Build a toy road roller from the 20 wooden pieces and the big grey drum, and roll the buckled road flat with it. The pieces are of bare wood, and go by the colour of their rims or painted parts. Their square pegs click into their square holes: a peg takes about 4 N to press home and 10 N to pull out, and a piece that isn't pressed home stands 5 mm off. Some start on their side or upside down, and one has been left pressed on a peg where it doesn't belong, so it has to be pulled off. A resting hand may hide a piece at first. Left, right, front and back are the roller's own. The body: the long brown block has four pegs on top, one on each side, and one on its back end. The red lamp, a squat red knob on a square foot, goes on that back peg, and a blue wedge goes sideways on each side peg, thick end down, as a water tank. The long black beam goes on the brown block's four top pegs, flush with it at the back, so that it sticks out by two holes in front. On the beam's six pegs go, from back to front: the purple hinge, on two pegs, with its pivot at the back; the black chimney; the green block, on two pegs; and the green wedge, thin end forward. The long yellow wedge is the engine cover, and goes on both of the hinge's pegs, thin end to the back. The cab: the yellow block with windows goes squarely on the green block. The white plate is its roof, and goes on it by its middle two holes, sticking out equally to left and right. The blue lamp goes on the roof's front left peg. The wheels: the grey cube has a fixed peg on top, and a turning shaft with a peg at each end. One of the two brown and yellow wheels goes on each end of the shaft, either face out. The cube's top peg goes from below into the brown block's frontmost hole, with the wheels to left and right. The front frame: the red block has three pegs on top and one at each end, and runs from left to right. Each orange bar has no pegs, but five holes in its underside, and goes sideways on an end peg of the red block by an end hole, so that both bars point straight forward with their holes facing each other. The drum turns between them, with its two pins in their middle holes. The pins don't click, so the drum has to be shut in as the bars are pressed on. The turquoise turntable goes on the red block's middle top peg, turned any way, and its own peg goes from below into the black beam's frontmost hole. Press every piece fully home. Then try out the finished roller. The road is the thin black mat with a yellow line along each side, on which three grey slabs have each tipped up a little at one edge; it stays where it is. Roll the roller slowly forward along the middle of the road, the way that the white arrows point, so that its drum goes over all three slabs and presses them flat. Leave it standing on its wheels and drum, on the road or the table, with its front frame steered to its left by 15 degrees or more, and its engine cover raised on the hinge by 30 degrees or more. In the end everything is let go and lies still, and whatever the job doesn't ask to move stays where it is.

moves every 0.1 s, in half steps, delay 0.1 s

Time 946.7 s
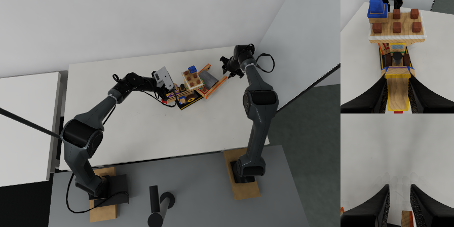C567 R572718398497600505569506428033 L498687361569566530540499408030

L493484496509502479490
L493484496509502479490
L493482496508502477490
L495482497507502483490
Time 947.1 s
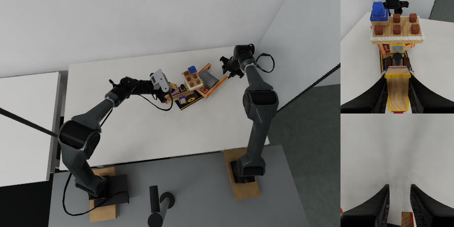C567 R572718398497600505569506428033 L497687360575557533540500408031

L498482496503504488490
L498480499501504491490
L498480499503504492490
L498482499503504492490
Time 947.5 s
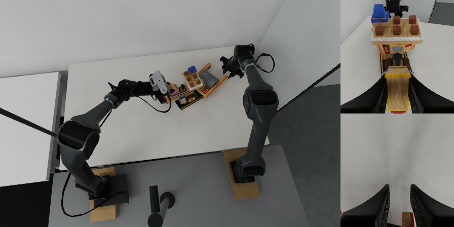C567 R572718398497600505569506428033 L497687360576555534540500409031

L498482499502504494490
L499484497499504494490
L499488497
L502490497
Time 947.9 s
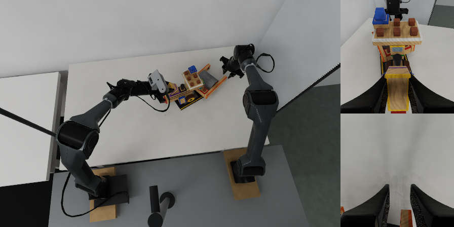C567 R572718398497600505569506428033 L497686360578553534540499408031

L504494498
L505498496
L502500497
L502502497
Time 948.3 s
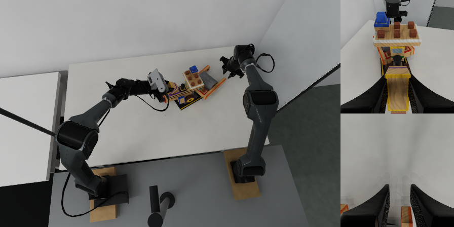C567 R572718398497600505569506428033 L497684360579552533539499408031

L502502497
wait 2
L501502498500500500519
L500502500500500500519
L500502500500500500516
hold
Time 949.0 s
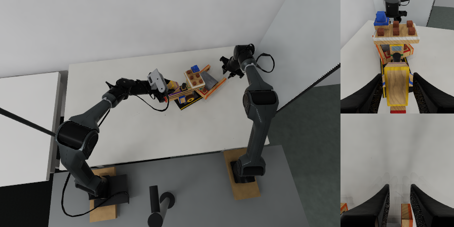C567 R572718398497600505569506428033 L497684360579552533539499408048

hold
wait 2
L483480493
L467458488
L456442480
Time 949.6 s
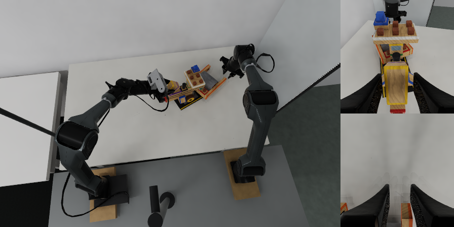C567 R572718398497600505569506428033 L495682359579552533539500408048

L451438477
L467462481
L483484489
L494502498
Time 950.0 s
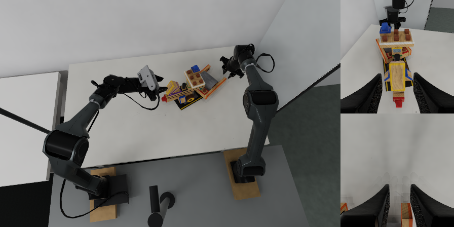C567 R572718398497600505569506428033 L489673357579552533538501408048

L498506499
L499504502
L499504502
L498502503
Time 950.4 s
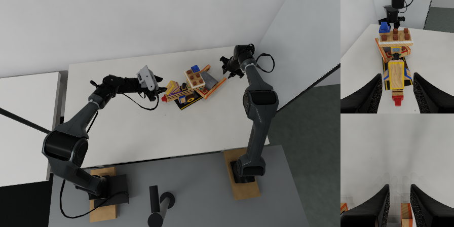C567 R572718398497600505569506428033 L489674356579552533538500408048

hold
hold
R523498508511490495500
R545496515522478488500
R562494519529470481500
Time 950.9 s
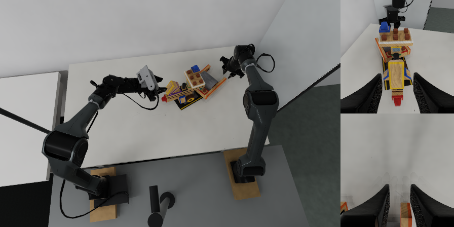C567 R573718398497600508572508431033 L489674356579552533539499408048

R573492524534468477500
R569490522533468476500
R566488520534466474500
R559486515534466474500
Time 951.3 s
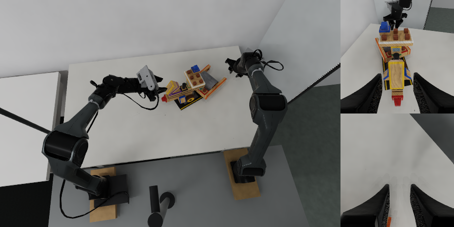C567 R582717399504597522582509444033 L489674356579552533539500408048

R556484513532466473500
R551482510533466472500
R548482508533466472500
R543482504531466470507
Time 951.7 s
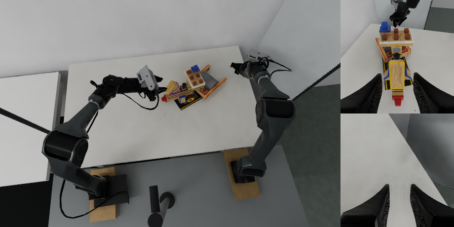C567 R591715397512592538593503463033 L489674356579552533539500408048

R538484504531466470507
R527484499531466470508
R519486496533464472505
R506490492534462474507
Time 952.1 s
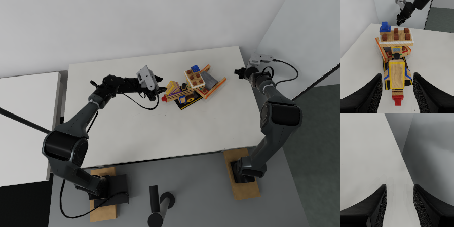C567 R596714394517585550598493479043 L489674356579552533539500408048

R495490489533462479505
R477494485530460484507
R464494481529460488505
R449498476528460497508
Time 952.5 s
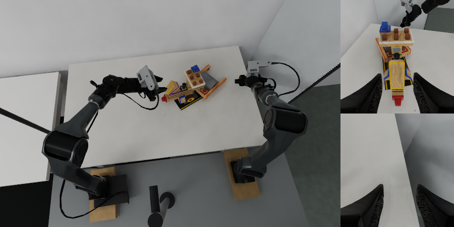C567 R595715388514576564598480502052 L489674356579552533539500408048

R438500471528460502506
R431498466525460509505
R424496462522460510500
R440494475518472512500
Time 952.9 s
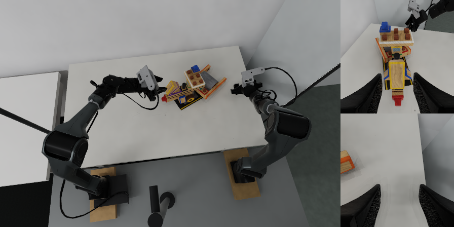C567 R587716381502571571596478519059 L489674356579552533539500408048

R438492471515474517500
R434492466516476520500
R438492466515478522500
R432492462513476523500
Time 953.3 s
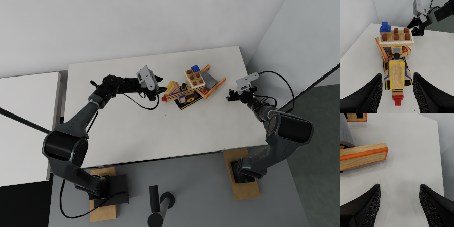C567 R579716375489567573592479533060 L489674356579552533539500408048

R431488459512476525500
R430488456511476527500
R427484452511478531500
R427482447510478533500
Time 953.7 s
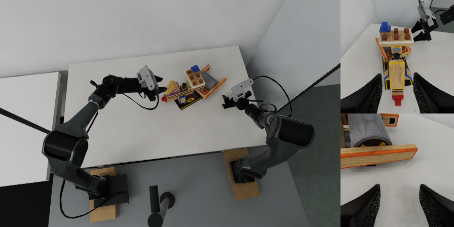C567 R569715367475564573587483545060 L489674356579552533539500408048

R429478448508480534500
R445480464507486529500
R452480468505488529500
R457480471505492529500
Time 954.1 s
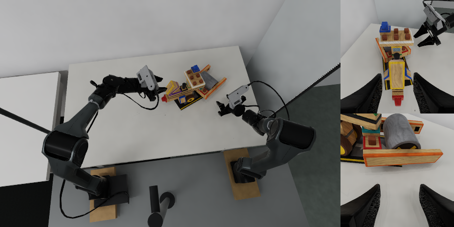C567 R561714359462560570583488555060 L489674356579552533539500408048

R458480472505492529500
R461480476503494528500
R467480481504494527500
R472480484502496526500
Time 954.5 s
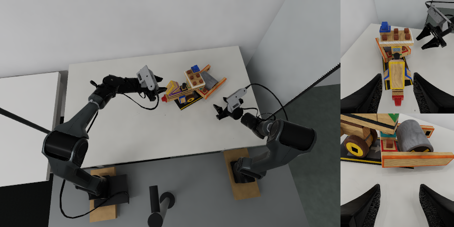C567 R556713354455557568580491560060 L489674356579552533539500408048

R473482487502496526500
R473482487502498526500
R473482487502498526500
R474482488501498524500
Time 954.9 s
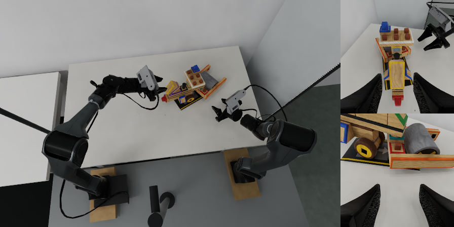C567 R554712351451556567578493562060 L489674356579552533539500408048

R479484491502498523500
R482484495502500523500
R485486497500502522500
R486486500500502522500
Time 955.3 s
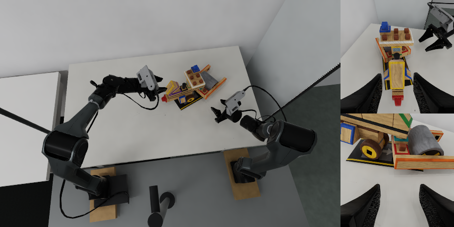C567 R553711350450555567577494563060 L489674356579552533539500408048

R486488500500502522500
R486488500500502522500
R488488499500502519500
R492488502500504514500
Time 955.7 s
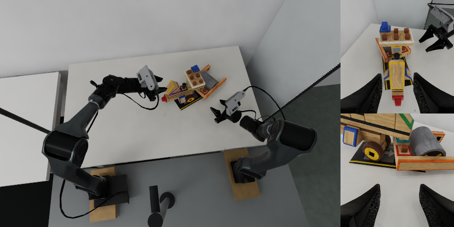C567 R552711350448553566577497564060 L489674356579552533539500408048

R495490504502502511500
R498494503503502507500
R499496502
hold
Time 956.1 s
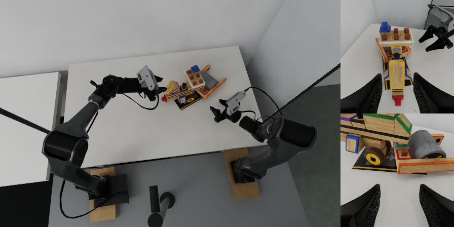C567 R551710350446550568578501562060 L489674356579552533539500408048

hold
hold
hold
hold
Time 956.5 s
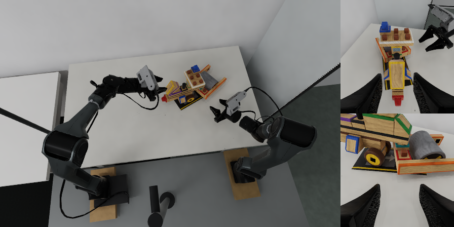C567 R551710350446550568578501562060 L489674356579552533539500408048

hold
hold
hold
hold
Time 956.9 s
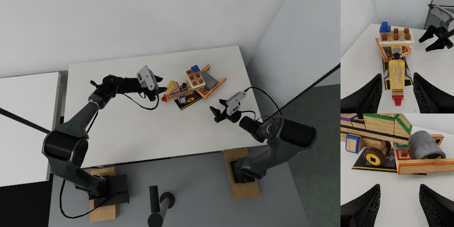C567 R551710350446550568578501562060 L489674356579552533539500408048

hold
hold
hold
hold
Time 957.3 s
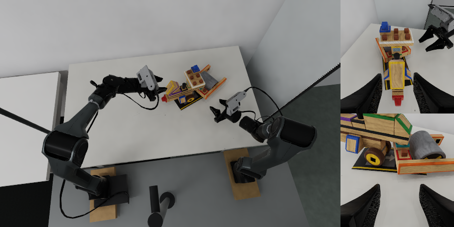C567 R551710350446550568578501562060 L489674356579552533539500408048

done
